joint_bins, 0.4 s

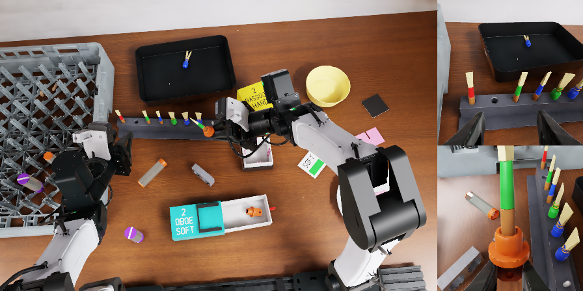R joints 16 107 65 -16 -55 -50, 357 -1 126, 7 87 -48, 100 -9 -1, 19. L joints 7 76 22 31 23 -1, 364 220 139, 88 -30 -36, -25 -95 18, 39. Camera 21 11 915, 36 -2 -93, -8 -100 -1

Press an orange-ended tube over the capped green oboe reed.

128 128 128 128 128 128 41 168 118 134 90 143 157 106
